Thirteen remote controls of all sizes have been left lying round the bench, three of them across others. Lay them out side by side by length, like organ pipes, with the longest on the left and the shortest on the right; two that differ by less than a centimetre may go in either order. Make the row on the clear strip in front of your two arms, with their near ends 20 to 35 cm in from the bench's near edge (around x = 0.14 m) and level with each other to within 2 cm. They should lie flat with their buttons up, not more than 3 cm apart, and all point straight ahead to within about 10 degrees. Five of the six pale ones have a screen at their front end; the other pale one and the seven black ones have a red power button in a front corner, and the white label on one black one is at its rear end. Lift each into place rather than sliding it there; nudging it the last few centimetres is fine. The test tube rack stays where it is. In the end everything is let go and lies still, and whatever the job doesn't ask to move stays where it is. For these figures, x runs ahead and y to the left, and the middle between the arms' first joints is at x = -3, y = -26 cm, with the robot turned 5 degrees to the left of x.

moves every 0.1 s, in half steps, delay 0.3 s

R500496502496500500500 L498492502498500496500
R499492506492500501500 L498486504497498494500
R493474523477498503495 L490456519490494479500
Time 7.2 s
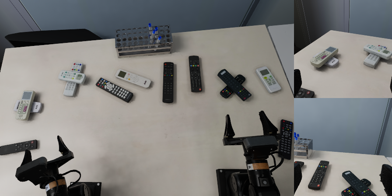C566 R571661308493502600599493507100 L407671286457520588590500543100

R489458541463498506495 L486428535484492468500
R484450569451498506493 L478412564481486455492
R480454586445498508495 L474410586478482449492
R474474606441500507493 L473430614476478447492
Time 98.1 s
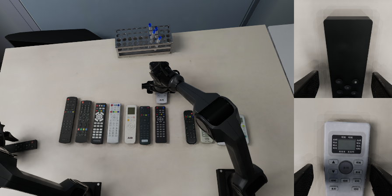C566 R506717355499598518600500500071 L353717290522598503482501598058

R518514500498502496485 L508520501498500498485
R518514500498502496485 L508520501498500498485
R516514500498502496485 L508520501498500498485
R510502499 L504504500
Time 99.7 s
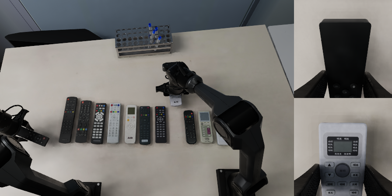C566 R523709348501599515600497508053 L372708303518598492544499590039

R572486466504488504490 L636490546498630502490
R572486466505490505490 L638490542500632502490
R574486468505492505490 L638492540502632502490
R574486468504494504490 L641492537504634504490
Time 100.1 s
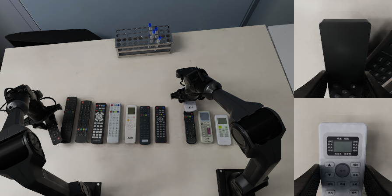C566 R537708341500599515599498515053 L395708313509598480592499539039

R574488468504496504490 L643492535504634504490
R574488466504496504490 L645492531504634502490
R574490466 L648490525504632502490
R574488468504500502490 L651490520504630500490
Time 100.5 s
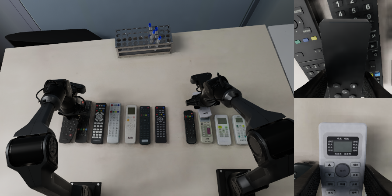C566 R551708335499599515598498519053 L419708320494597478594499466039

R576490469 L653490516504630500490
R576488469504504502490 L653490514506628501490
R576490469506504503490 L656492510506628501490
R576490469506506503490 L659494502504626500490
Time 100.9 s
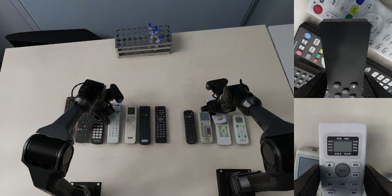C566 R565708328498599514598499519053 L445708322482598488546498411039

R576490469506508503490 L659494497504624500490
R578490471504510502490 L658492488504622500490
R578490471504510500490 L657492484506620501490
R578490469504512500490 L656492476506618501490
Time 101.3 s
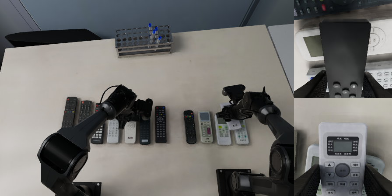C566 R579708321498599514599499516053 L471707322480598503476498403039

R578490467504512500490 L655492470504616500490
R576496469504514500490 L647498463504612500490
R574502468504512502490 L640502458504608500490
R557518478504510502490 L607518464504582500490
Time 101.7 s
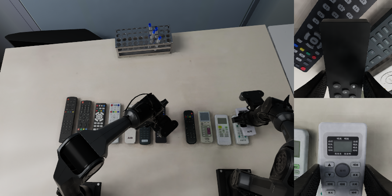C566 R593708315500599515600499509053 L497707318487598515421499439039

R542534487504506500490 L578532471502560500490
R521548496 L544544487502532498490
R508554503 L524550499502516498490
R501544506 L514540502502506496490
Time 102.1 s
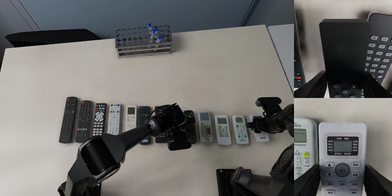C566 R605709310500599516600499502053 L517710311497598520400499490039

R499532508 L506534501
R499516508 L504518500
R499510506 L504508500
R499510506 L500504500
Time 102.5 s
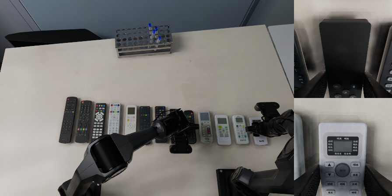C566 R607717309501599516600499502053 L521717310500598521400500500039

R499510506 L500504500
R499510506 L500504500
R499510506 L500504500
R499510506 L500504500
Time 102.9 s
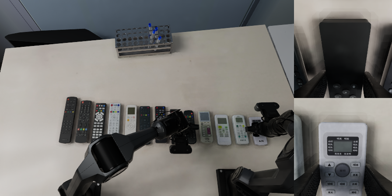C566 R607718309500599517600499502053 L522718310501598521400501500039

R499510506 L500504500
R499510506
R499510506
R499510506
R499510506
R499510506
R499510506
R499508506502502502514 L500502498500500502514
R499508506502502502511 L500500498500500502511
R497498506500502502507 L500490498500500500507
R498484504 L500474500
R496448502 L500440500500498500500
R498414504 L500408500
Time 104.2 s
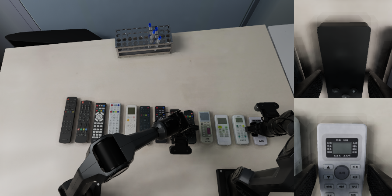C566 R607718310500599517600499502064 L522719310500598521400499501050

R498388504 L499376490497490492500
R498380500 L499362478496482485500
R496404498500500500510 L499388460488472480515
R496430496500500500510 L498416449482464478515
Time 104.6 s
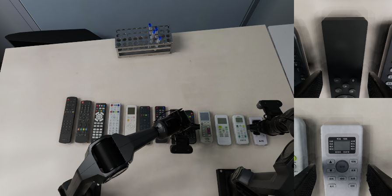C566 R607711310500599517600500501064 L522714310499598521400498500050

R498460498500500500518 L499448443476462481528
R500474500500500500513 L497470443473464487521
R500482500500500500510 L495480455479474491516
R500484500500500500505 L494482469485482492506
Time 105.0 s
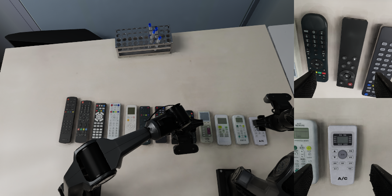C566 R606698310500599517600500501076 L523699305506598516401508487069

R502484500 L494480481491490495500
R502484502 L495480489495492495500
R502488502 L495480493498494496500
R500494500 L495480495498494496500
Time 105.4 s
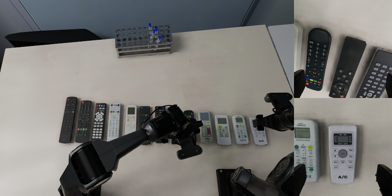C566 R606697310499599517600501501089 L523698299508599507404510474090

L496480496
L498484498
L498490500
L496496500
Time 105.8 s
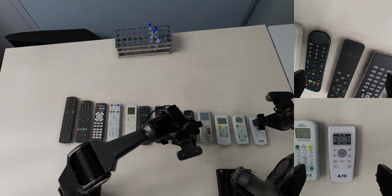C566 R607696310500599517600500501089 L522697299509599507405510472090

hold
hold
hold
hold
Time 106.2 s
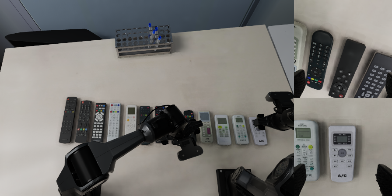C566 R607696310500599517600500501089 L523696298510599506405512471090

hold
hold
hold
hold
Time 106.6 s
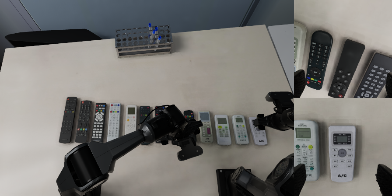C566 R607696310500599517600500501089 L522696298510599506405512471090

hold
hold
hold
hold
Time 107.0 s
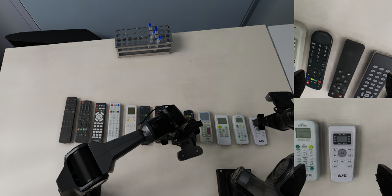C566 R607696310500599517600500501089 L522696298510599506405511471090

hold
hold
hold
hold
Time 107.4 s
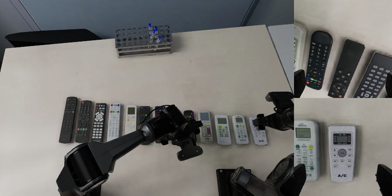C566 R607696310500599517600500501089 L522696298510599506405511471090

done
